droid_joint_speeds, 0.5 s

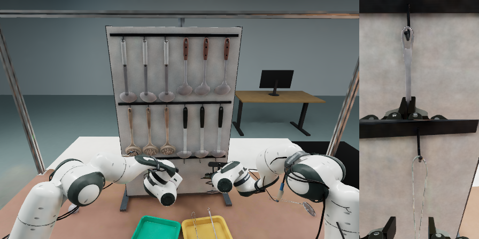R joints 19 18 10 -116 -110 150 128, 661 -213 235, 87 -2 -49, -4 -100 -2, 42. L joints -42 31 -2 -102 107 132 -132, 658 87 223, 94 7 -34, 7 -100 -1, 6. Camera -394 -2 1057, 92 1 -38, 2 -100 0

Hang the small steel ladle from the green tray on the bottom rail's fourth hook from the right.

[0.02, -0.10, 0.01, -0.09, 0.04, -0.02, 0.00, 0.52, 0.00, 0.00, 0.00, 0.00, -0.01, 0.01, 0.02, 1.00]
